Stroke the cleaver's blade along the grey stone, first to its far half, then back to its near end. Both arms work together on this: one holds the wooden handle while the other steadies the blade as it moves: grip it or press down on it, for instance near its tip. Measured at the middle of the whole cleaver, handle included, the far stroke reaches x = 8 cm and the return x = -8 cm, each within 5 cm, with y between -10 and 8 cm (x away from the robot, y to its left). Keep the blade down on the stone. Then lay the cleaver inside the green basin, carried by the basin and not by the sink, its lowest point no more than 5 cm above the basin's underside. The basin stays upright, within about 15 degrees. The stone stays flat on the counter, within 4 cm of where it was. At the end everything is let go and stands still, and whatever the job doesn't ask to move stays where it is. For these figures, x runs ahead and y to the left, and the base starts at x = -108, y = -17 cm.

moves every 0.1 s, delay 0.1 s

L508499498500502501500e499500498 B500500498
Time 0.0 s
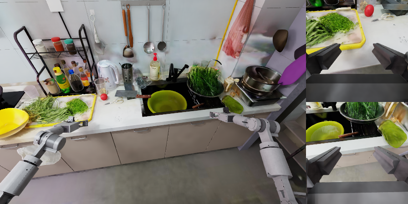C544 R611683414498565576600501502076e617639273 L383694404501564577600499499074e379641261 E500543

L530494494501507502500e497499494
L560491485501514502500e496499489
L585491471501520502500e495498485
L602492455501523502500e494498481
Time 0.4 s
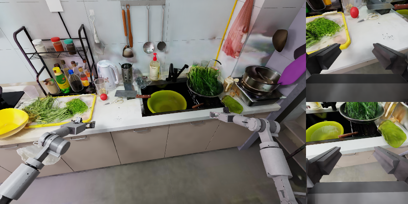C544 R611683414498565576600501502076e617639273 L403691399512563576599503483074e377641258 E500543

L609494440500524501500e494497480
L605494430499524499500e495497480
L592493428499522498500e497497481
L569493439499517497500e498498485
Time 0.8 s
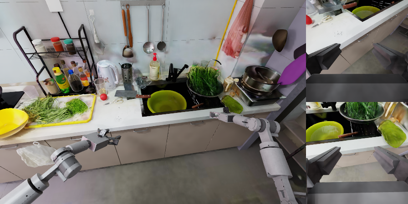C544 R611683414498565576600501502076e617639273 L450688372539564567585503448074e375640250 E500543

L539496462499509498500e498498492
L512498487e499499498
hold
L498498503
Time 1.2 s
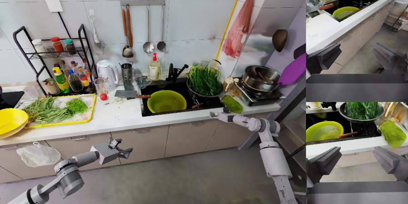C544 R611683414498565576600501502076e617639273 L467687357549564560578500437074e375639246 E500543

L497498503
L497499503
L499499502
hold
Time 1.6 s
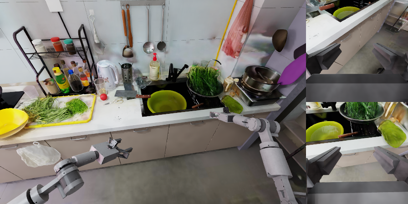C544 R611683414498565576600501502076e617639273 L466687357548564560578500437074e375639247 E500543

R485501499499496500500e498500503
R444504495495486500500e494499511
R397505486491473499500e488497522
R364501471490461497500e483494529
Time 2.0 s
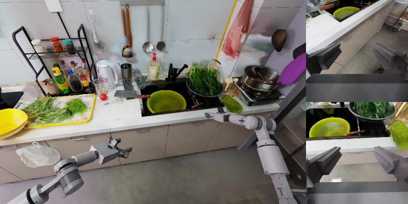C544 R589684411484570569597499523076e615638278 L466687357548564560578500437074e375639246 E500543

R354497450490453496500e481492533
R363493431491450494500e480490535
R387491421493450492500e481488534
R417491423496454493500e484488530
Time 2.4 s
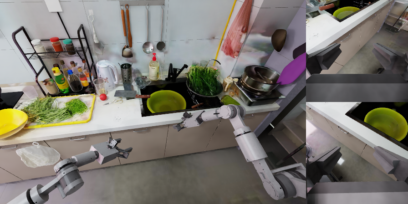C544 R530683383452582532555499584076e608635291 L466687357548564560578500437074e375639246 E500543

R449494436497465494500e488490522
R475495461498479496500e492493514
R492497487499493499500e497497506
R498500498
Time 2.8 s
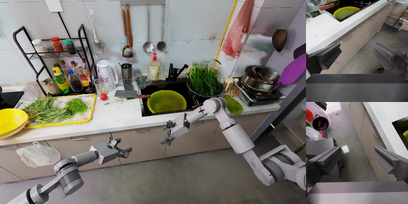C544 R516681365449585512523499597076e604632298 L466687357548564560578500437074e375639246 E500543

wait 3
B505500501
B510500502
B515500503
B518500503
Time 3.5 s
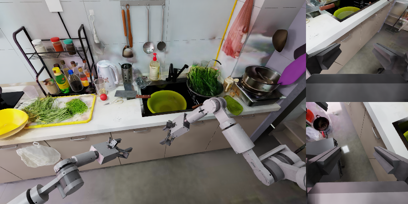C543 R516679368449585512522500598076e604630302 L467686360548564560578500438074e376638249 E500543

B519500504
B519500504
B519500504
B519500504
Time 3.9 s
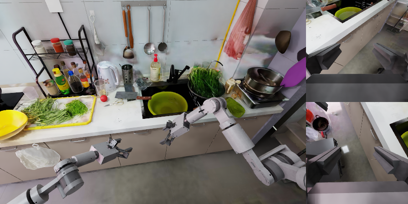C545 R511685367449585512522500598076e600636301 L462692359548564561579500438074e372644247 E500543

B519500504
B519500504
B519500504
B519500504
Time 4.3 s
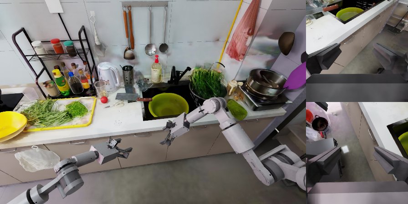C543 R515683369449585512522500598076e603634303 L465690361548564560578500438074e375642250 E500543

B519500504
B520500504
B520500504
B520500504
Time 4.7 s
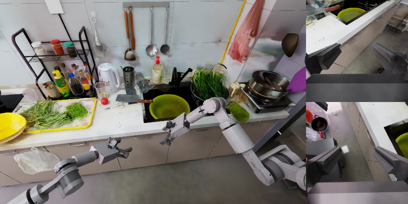C544 R515684367449585512522500598076e604635300 L466691358548564560578500438074e375643247 E500543

B519500504
B519500504
B519500504
B519500504
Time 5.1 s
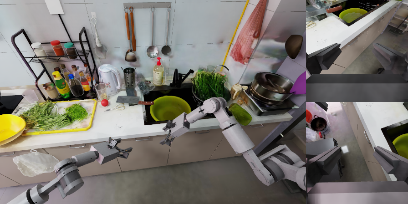C544 R515684366449585512522500597076e603635299 L466690358548564560578500438074e375642247 E500543

B519500504
B519500504
B519500504
B519500504
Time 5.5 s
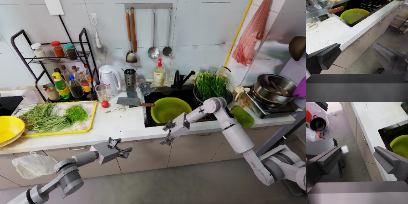C544 R514680363449585512522500597076e603631297 L465687355548564560578500438074e374639244 E500543

B520501504
B520501504
B520501504
B519501504
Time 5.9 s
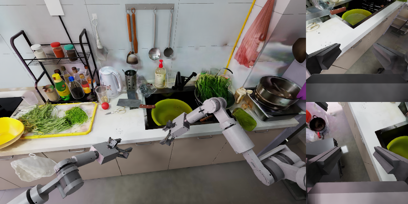C544 R513684366449585512523500597076e601635299 L464690358548564560578500437074e373642247 E500543

B519501504
B519501504
B519501504
B519501504
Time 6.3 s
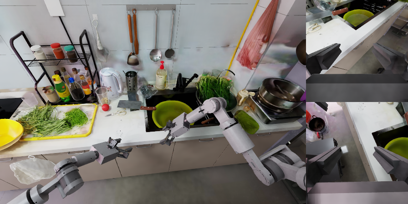C544 R516684366449585512522500598076e604635300 L467690358548564560578500438074e376642247 E500543

B519501504
B519501504
B520501504
B520501504
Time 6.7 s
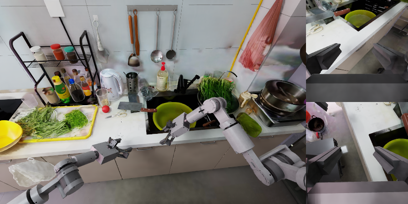C544 R516683366449585512522500598076e604634299 L466690357548564560578500438074e376642246 E500543

B520501504
B520501504
B519501504
B519501504
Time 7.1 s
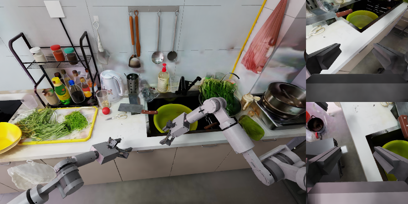C544 R512683362449585512522500598076e600634296 L462690353548564561579500438074e372642241 E500543

B519501504
B519501504
B519501504
B519501504
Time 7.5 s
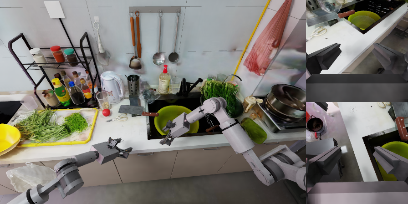C544 R520686368449585511521500598076e610637303 L471692359547564561579500439074e382644246 E500543

B519501504
B520501504
B520501504
B520501504
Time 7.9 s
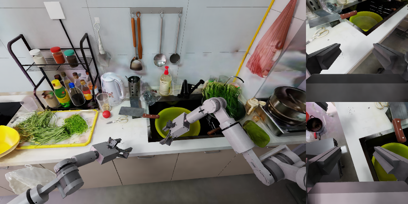C544 R514681368449585512523500597076e602632301 L465688360548564560578500437074e374640249 E500543

B520501504
B519501504
B519501504
B519501504
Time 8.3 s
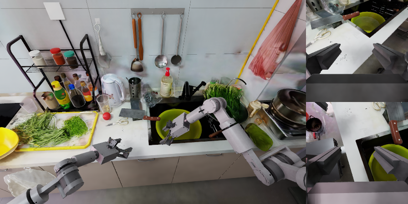C544 R516682366449585512522500598076e604633300 L466689357548564561579500438074e376641246 E500543

B519501504
B519501504
B519501504
B520501504
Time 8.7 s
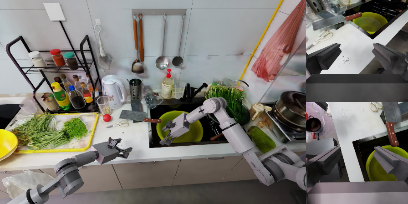C544 R513680368449585512522500598076e601631302 L464687360548564560578500438074e373639249 E500543

B520501504
B520501504
B520501504
B519501504
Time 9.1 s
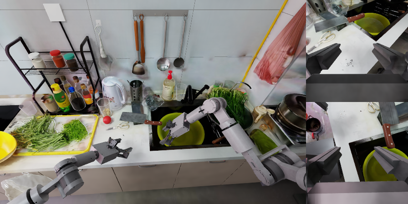C544 R513684365449585512522500598076e601634299 L464690356548564560578500438074e373642245 E500543

B519501504
B519501504
B519501504
B519501504
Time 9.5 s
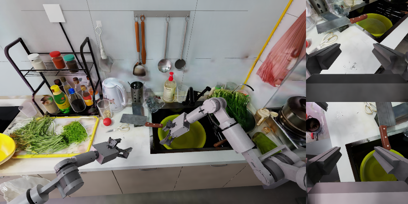C545 R516683366449585512522500598076e604634299 L466690357548564560578500438074e376642246 E500543

B519501504
B520501504
B520501504
B520501504
